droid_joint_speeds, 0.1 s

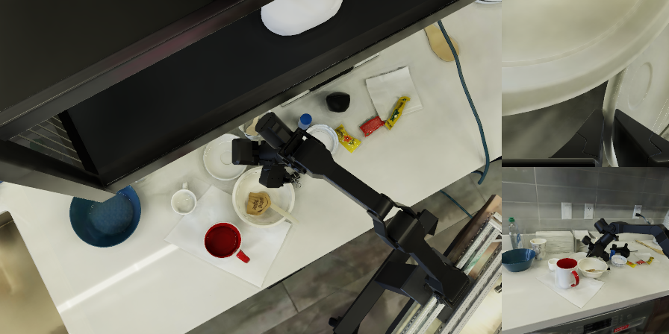R joints 0 141 130 -47 -19 -125, 601 54 44, 51 33 -80, 59 54 60, 4. Camera 466 217 1358, 8 -11 -99, -78 -62 0

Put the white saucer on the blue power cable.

[0.08, -0.43, -0.52, 0.42, 0.10, 0.49, 1.00]
